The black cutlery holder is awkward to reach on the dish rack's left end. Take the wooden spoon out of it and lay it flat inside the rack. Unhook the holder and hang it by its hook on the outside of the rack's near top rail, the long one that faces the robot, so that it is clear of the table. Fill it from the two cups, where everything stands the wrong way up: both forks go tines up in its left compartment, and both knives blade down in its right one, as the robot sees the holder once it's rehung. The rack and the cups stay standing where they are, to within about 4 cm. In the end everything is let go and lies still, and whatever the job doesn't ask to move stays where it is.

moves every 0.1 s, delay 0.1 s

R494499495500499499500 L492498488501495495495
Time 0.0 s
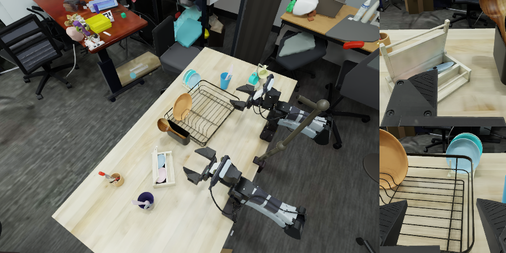C557 R563721452413510548548500588093 L501719349415504552552503585093

R487499489500499498500 L484497476502489490495
R476496480500498496500 L474492459504483484489
R470487478501500497500 L470483453507480481492
R466475479502504500493 L467480450509479480488
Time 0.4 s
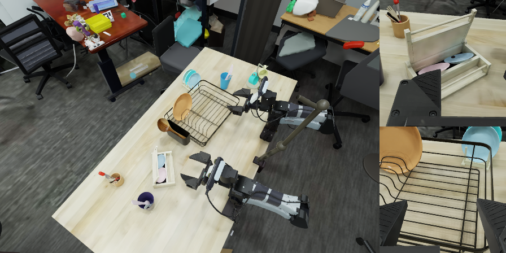C557 R558728444411521540540496592093 L495720338409516538538498593083

R462462481502506504493 L468483453510480479492
R454456478500507506493 L468486453510480479488
R448455474499507506500 L469487452510479479492
R443458466498505505494 L469486451509478479488
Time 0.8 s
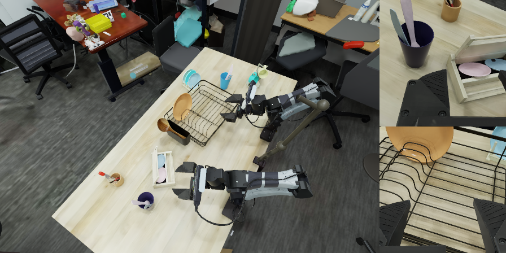C557 R545727431412532536534488593084 L482716320408537514509484598068

R441464462497504502500 L469486449508477478492
R441468460496503500494 L469490448508476478488
R441474458496502497500 L471494446507475478492
R443484456497501493494 L474507460505481484500
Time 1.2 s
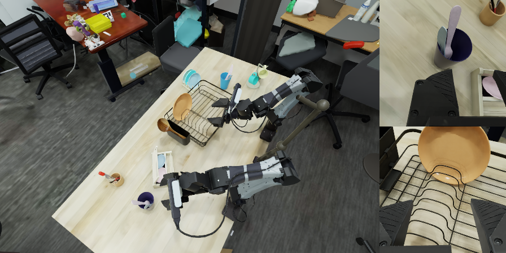C557 R524719416413535534532487594077 L469713304418558497481477595053

R446491455498499490500 L478518474503488490500
R447495454499499488494 L490518488502494494500
R448496454499498487500 L495507492501496498500
R450499455499497487495 L497495493499497502500
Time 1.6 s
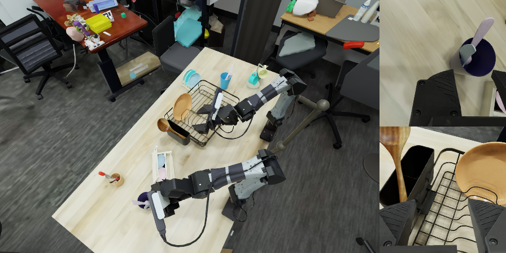C557 R503714400415543531528487595069 L462719297428568491467477592051

R452503458500497486500 L498492494499497502500
R461515475500498488500 L498492494499498502500
R469525491500499490500 L498492495499498503500
R486526501501499492500 L498492495499498503500
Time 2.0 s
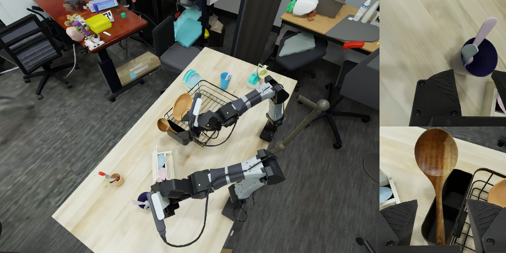C557 R486713387418550527523486596065 L462719296428569490466477591051

R494516503500500495500 L497492497
R496504504 L498493498
R496497501 L498494499
R496496501 L499494500
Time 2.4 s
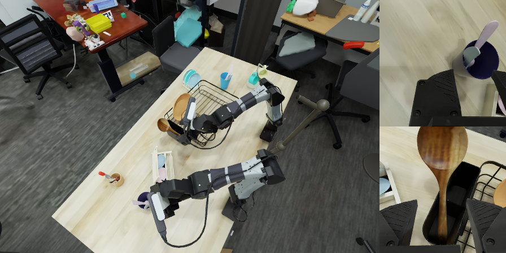C557 R484719387421555527521484596065 L462718295427568489465477591051

R496496501 L499495500
R497498502 L500497500
R498501502
R500504501
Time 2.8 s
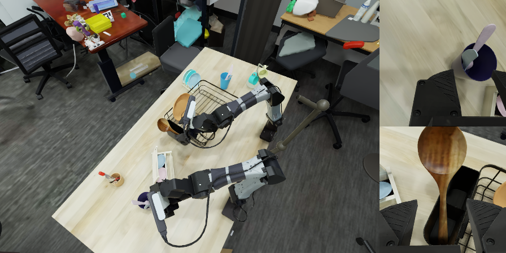C557 R483717387420554527522485596065 L462717295426567489465477591051

R500504500
R500502499
hold
hold
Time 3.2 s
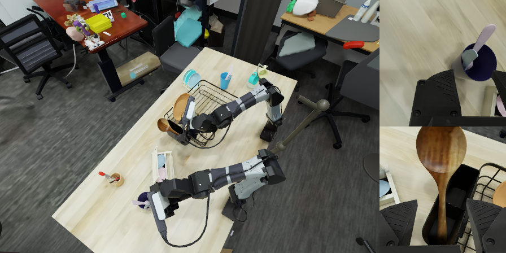C557 R483718388421555527522484596065 L461717295426567489465477591051

hold
R492504503500500500495
R484509505500500500495
R485510506
R485510506
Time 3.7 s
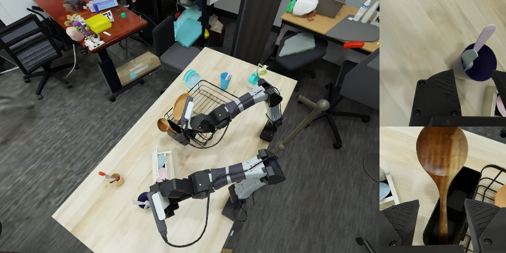C557 R481720388421555527523484596061 L462717295426567489465477591051

R486506504
R484501502500498503500
R487499501501498503500
R489499501501498503500
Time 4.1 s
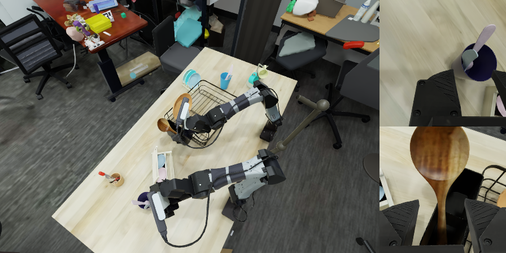C557 R477724390422556528523484596061 L462717295426567489465477591051

R489498501501499503500
R488498501501499503500
R487499502
R488500502
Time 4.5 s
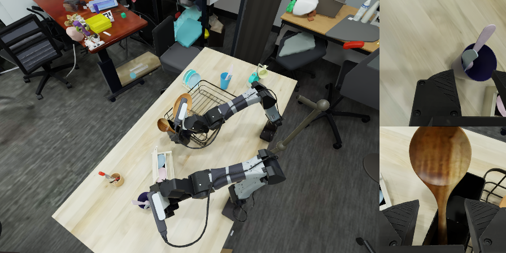C557 R475725391422556528523484596061 L462717295426567489465477591051

R490500502
R492498501
R494496500
R495495499
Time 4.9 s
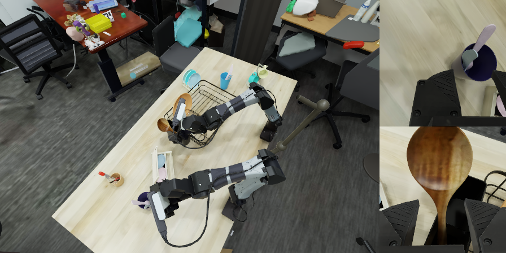C557 R473727391422556528523484596061 L462717295426567489465477591051

R495495499
R496496499
R496496500
R497498500
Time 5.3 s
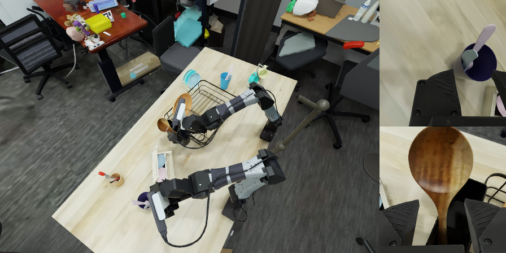C557 R473726391421555528523484596061 L462717295426567489465477591051

hold
hold
hold
hold
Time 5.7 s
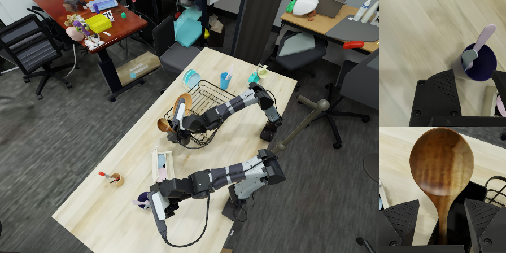C557 R472725391420554528522484596061 L462717295426567489465477591051

hold
R501500500500500500495
R501500500500500500495
R501500500500500500492
R501500500500500499492
R501500500500500499492
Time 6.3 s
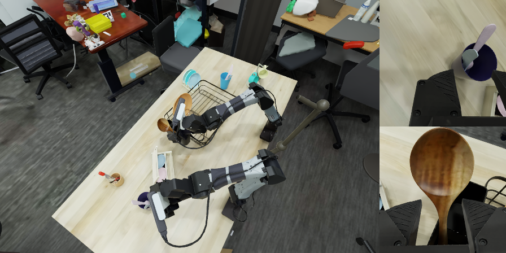C557 R472725391420554528522484596052 L462717295426567489465477591051

R501500500500500499492
R501501501500500499492
R501502501500500499492
R501501500500500499492
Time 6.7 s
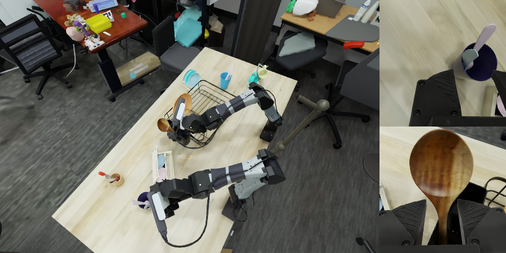C557 R472725391420554528523484596040 L462717295426567489465477591051

R501501499500499499492
R501500498500499500492
R500500498500500500492
R500500498500500500492
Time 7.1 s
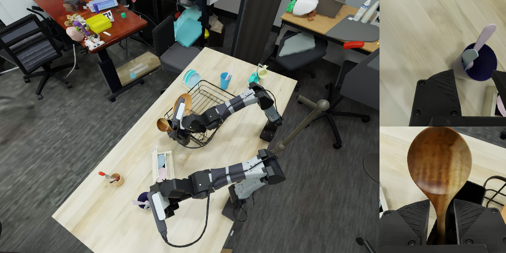C557 R472725392421554528523484596031 L462717295426567489465477591051

R500499500500500500495
R500499501500500500495
R501484499500500503506
R502469497500500506500
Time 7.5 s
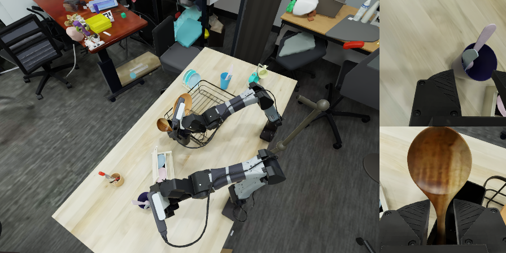C557 R472725392421555528523484596031 L462717295426567489465477591051

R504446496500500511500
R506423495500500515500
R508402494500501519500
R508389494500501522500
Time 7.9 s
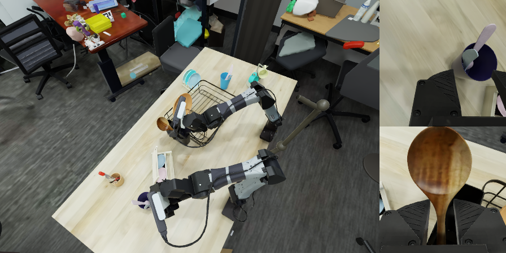C557 R472719391419551527522484596031 L462717295426567489465477591051

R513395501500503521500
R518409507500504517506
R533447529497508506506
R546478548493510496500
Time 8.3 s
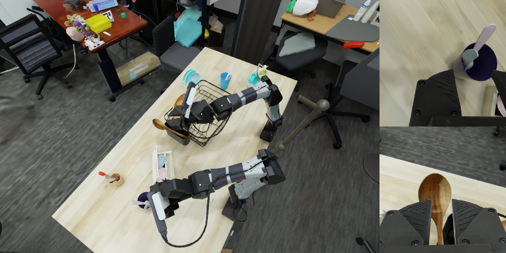C557 R474692389411537527525490596025 L462717295426567489465477591051

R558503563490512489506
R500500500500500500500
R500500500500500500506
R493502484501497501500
